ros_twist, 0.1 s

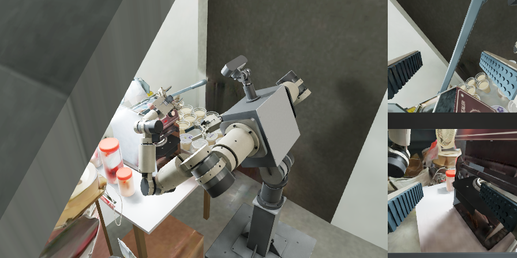R 335 101 246, 46 85 -25, 88 -48 0, 74. L 425 74 455, 14 -99 7, -77 -15 -62, 76. Camera -393 1072 1117, 48 -67 -56, -81 -58 0

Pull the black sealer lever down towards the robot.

finished: true
